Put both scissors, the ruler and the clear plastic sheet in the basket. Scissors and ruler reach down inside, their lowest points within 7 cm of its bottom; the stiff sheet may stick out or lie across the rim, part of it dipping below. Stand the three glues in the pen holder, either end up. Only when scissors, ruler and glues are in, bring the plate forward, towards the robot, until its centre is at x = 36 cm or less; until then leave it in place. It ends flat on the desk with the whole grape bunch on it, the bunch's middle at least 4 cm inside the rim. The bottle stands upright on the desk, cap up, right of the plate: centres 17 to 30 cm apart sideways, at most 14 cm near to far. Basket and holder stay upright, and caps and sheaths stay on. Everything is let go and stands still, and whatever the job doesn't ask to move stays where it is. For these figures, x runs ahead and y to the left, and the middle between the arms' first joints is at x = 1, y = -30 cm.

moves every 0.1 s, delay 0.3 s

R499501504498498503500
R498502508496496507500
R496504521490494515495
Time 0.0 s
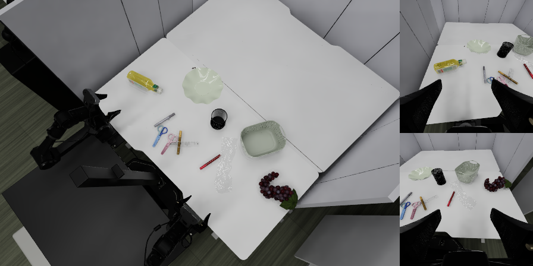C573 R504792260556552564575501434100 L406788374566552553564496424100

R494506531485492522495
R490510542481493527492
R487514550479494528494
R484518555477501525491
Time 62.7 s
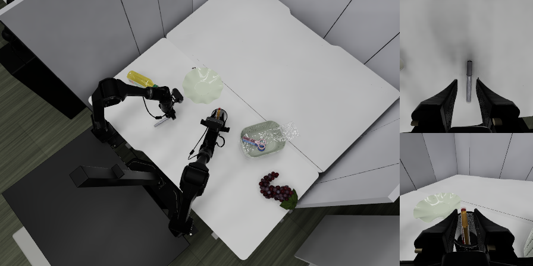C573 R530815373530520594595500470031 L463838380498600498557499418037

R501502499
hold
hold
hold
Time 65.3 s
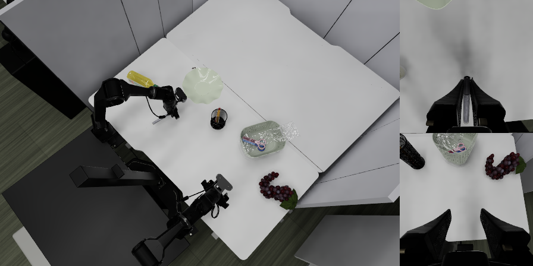C573 R527802276537587533569498428058 L467838382499600499557500418013

R498496499 L499495500
R498496499 L500497500
R498497499
R498497500
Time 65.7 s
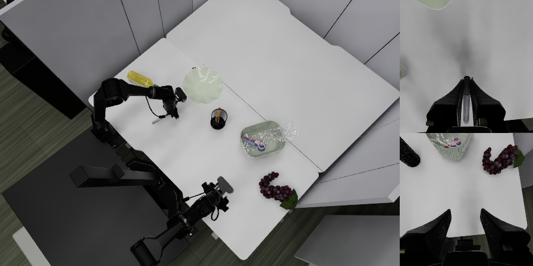C573 R526802274536588531567499426058 L467837382499600499556500417013

R499498500
hold
hold
hold
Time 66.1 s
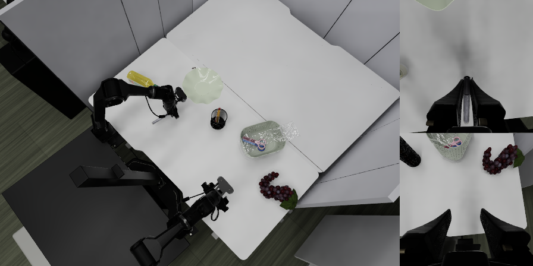C573 R526801274535588531567499426058 L467836381499600498556499417013

L504495500501501496490
L508489499502502493490
L521474499504505483490
L530462497506507475490
L541450495508510467490
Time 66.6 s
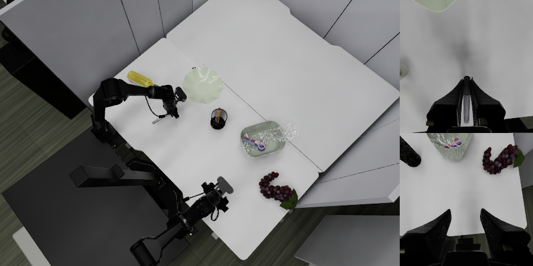C573 R526801274535589531567500426058 L468835382500600499556499417013

L548442493510512463490
L552438492511512462490
L554436492512512462490
L556436491512511463490
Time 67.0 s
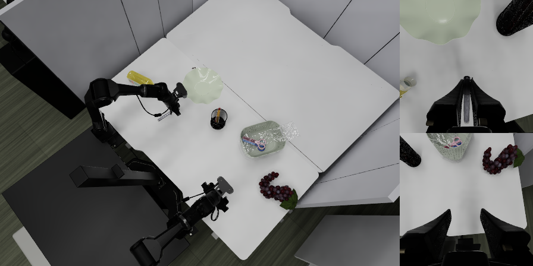C573 R526801274535588531567500426058 L478822382528596505548490413013

L557435490512510464490
L560434488513509465490
L563433486514509464490
L567451480514509468490
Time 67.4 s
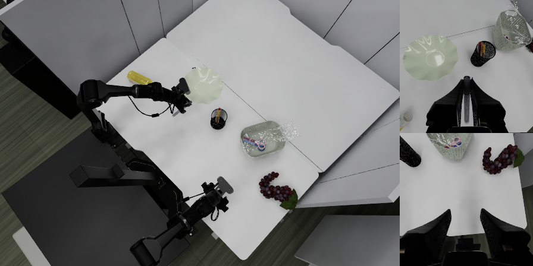C573 R526801274535588531567500426058 L495802381565576510532486406013

L569470476514509471490
L562500472512507479490
L555521471510506485490
L536536479507504491490
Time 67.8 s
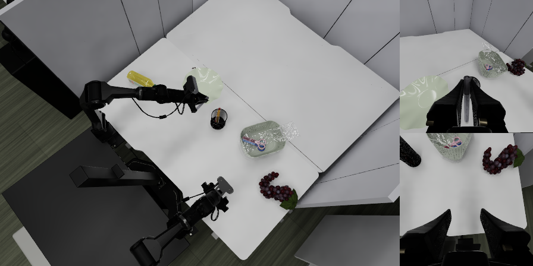C573 R526801274535588531567500426058 L517784377588546511517491402013

L521542487503502494490
L510543493502501495490
L504546494501501496490
L501551494
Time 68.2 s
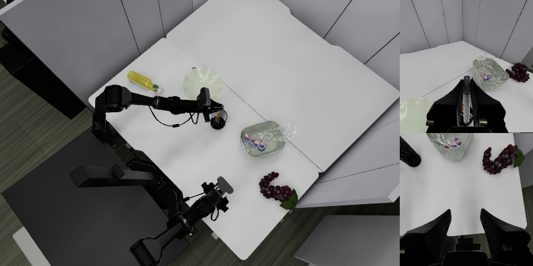C573 R526801274535588531567500426058 L532791371594533509510499401013

L500547494
L500532495
L500520495
L500510495
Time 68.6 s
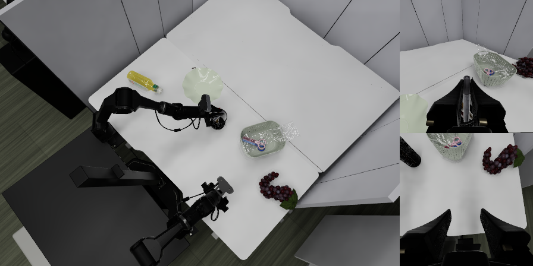C573 R526801274535588531567500426058 L534806370595531510510500401013

L500506496
L500503496500501498520
L499503496500501499520
L499503496500501499514
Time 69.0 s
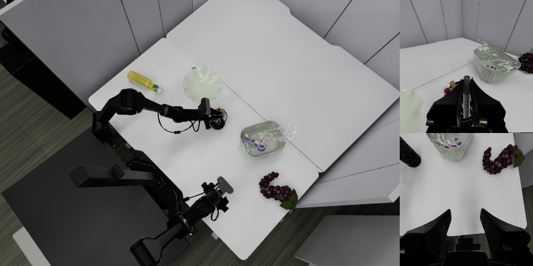C573 R526801274535588531567500426058 L534814370595530510510500401013

L499503496
L499503496
L500503496
L500502497
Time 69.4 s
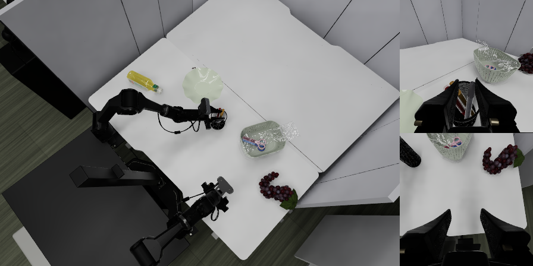C573 R526801274535588531567500426058 L534814370595529510510500401032

L500501498
hold
hold
hold
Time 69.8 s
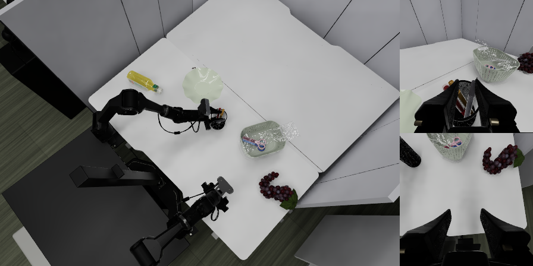C573 R526801274535588531567500426058 L534815369595529509509500400032

L496492499
L492485499
L474476505503501505500
L459469512507501510500
L442484527514502520511
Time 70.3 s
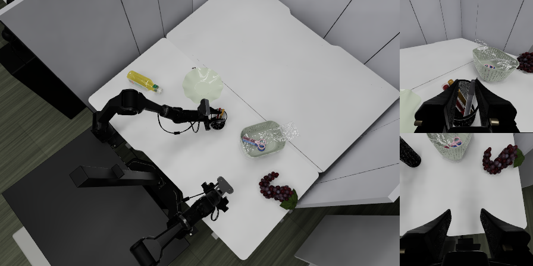C573 R526801274535588531567500426058 L533815369595529509509500400032

L432501540520503527511
L426515548522503532513
L423520548522504534508
L423520548521505535511
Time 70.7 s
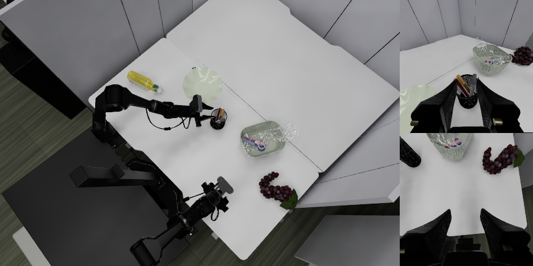C573 R526801274535588531567500426058 L523807370593536509507506400038

L422519547519505536508
L421519548517505537511
L420520548514504538508
L419519547511504539512
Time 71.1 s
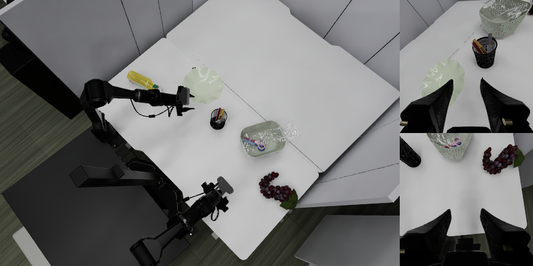C573 R526801274535588531567500426058 L495812387572567518493532406055

L418519546508504540508
L419516546504504542511
L420512546501503542508
L423511544497501541511
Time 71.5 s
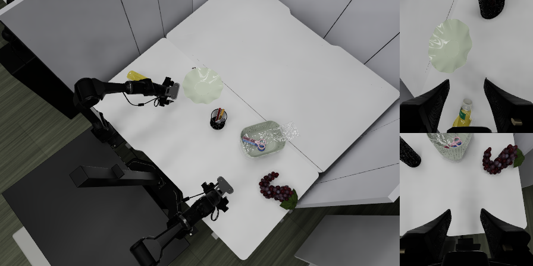C573 R526801274535588531567500426058 L469818402540588526472538412071

L424511541494500541507
L434507534492499535507
L443504527491498529505
L458501518492498521500
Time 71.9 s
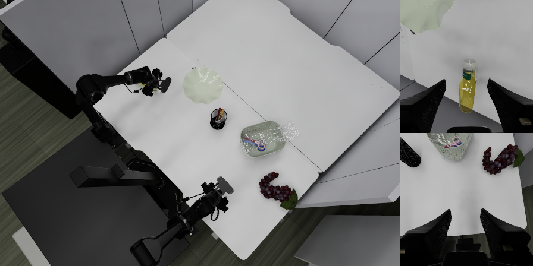C573 R526801274535588531567500426058 L444822417499597525456522413085

L470500512494498515500
L482498506496499509500
L489498503497499505500
L493497501498499503500
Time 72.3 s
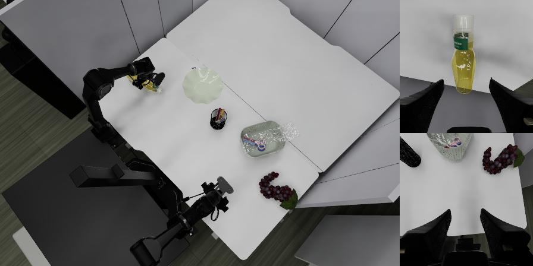C573 R526801274535588531567500426058 L428824425473595518453503412091

L494497500498499503500
L494497500498499503500
L494498500499499502500
L495498500
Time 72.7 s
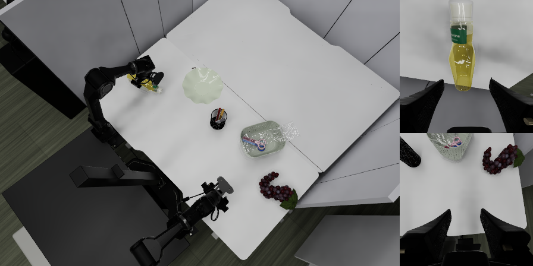C573 R526801274535588531567500426058 L426824426468593516453499412091

L497499500
L498499500
hold
hold
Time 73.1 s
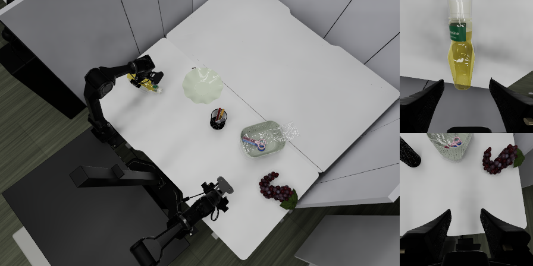C573 R526801274535588531567500426058 L425824426466593515454497411091

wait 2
L504503506500502500500
L508506513500503500500
L507518511500503501500
L505527507
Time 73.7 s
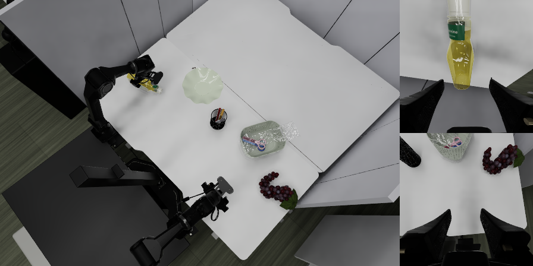C573 R526801274535588531567500426058 L424824426466593514454497411091

L503534504
L502537501
L501532499
L500525499
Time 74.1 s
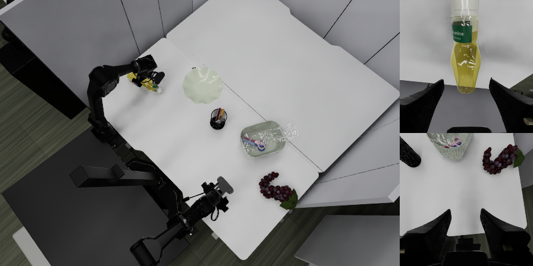C573 R526801274535588531567500426058 L425829429464592515451495413091

L500516499
L501510499
L500507499500500499460
L500505498500500499460
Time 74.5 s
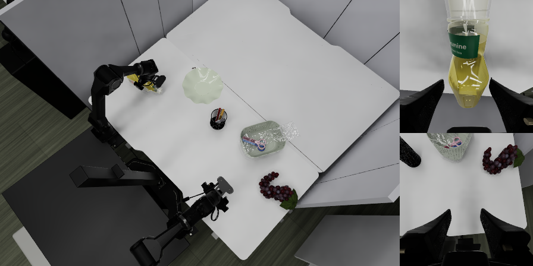C573 R526801274535588531567500426058 L426838430465592515451496413091

L500505498500500499460
L500504499500500499474
L500504499500500499478
L500504498500499499479
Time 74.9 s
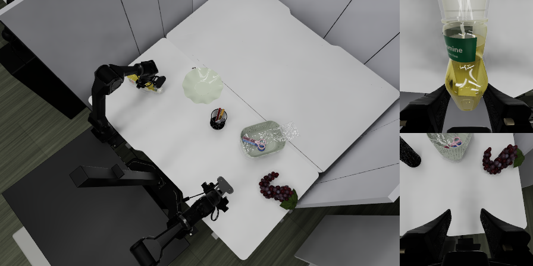C573 R526801274535588531567500426058 L426839430465592515451496413055

L500504498500499499480
L500503499499500499480
L500496499
L500489499
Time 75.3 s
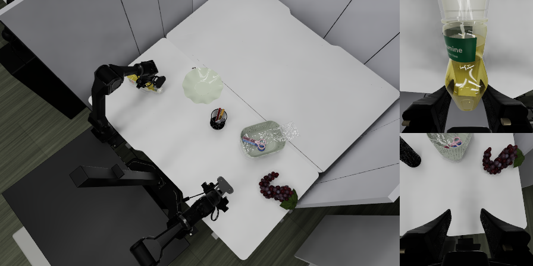C573 R526801274535588531567500426058 L426839430465592516451496413051

L500476499
L501464500
L501463501
L501465503
L501474504
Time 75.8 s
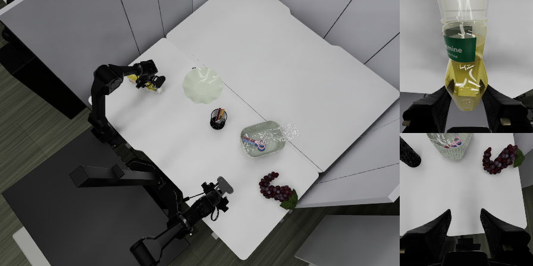C573 R526801274535588531567500426058 L425837429466593514451495413050

L501481503
L502484503
L502485503
L502485503
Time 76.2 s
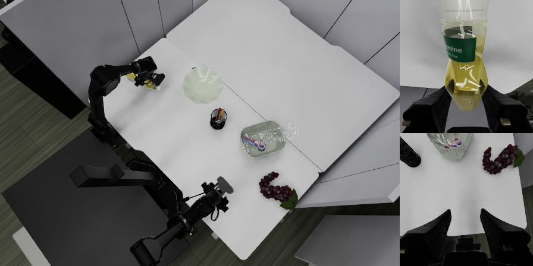C573 R526801274535588531567500426058 L425832429466593513451494413050

L502485504
L502488503
L501492502
L500497501
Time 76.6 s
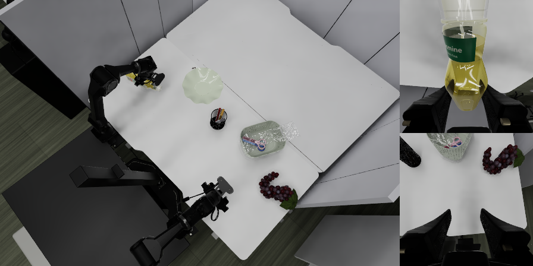C573 R526801274535588531567500426058 L425831429465593513451494413050

hold
hold
hold
L505498493502500497490
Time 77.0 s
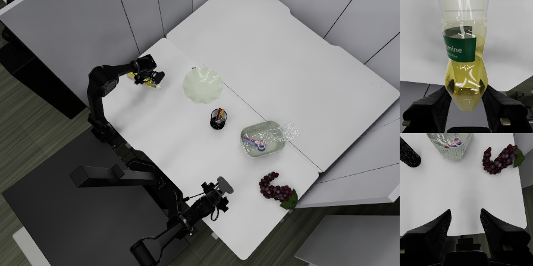C573 R526801274535588531567500426058 L426828429466593514451496413050

L509497485503501494490
L522495469505503486490
L535496455506505479490
L547496447506506473490
L553497445505505470490
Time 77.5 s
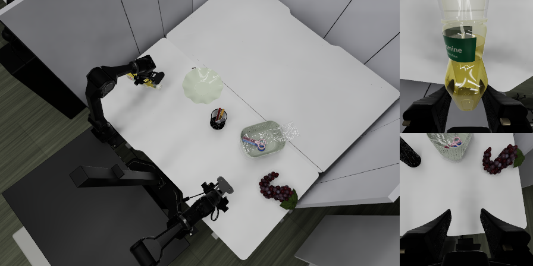C573 R526801274535588531567500426058 L427826427469594517451499413050

L557497446503504469490
L559497447500504468490
L561496447497503468490
L562496447495502468490
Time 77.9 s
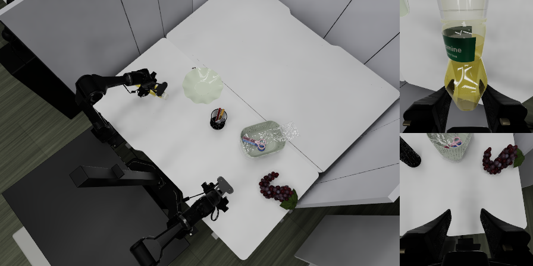C573 R526801274535588531567500426058 L438824413491597524447516416049

L563495447492501469490
L564494447490500469490
L566492447488499470490
L566493447486498471490
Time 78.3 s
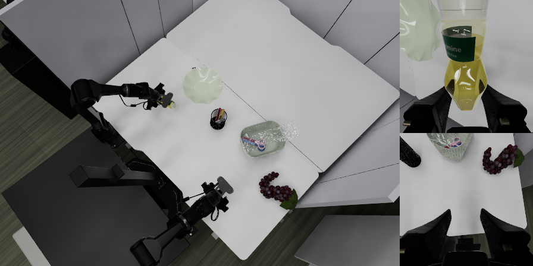C573 R526801274535588531567500426058 L457824394525594522452532418049

L566493447484498472490
L567491446482497472490
L569487447481496472490
L570483447481496472490
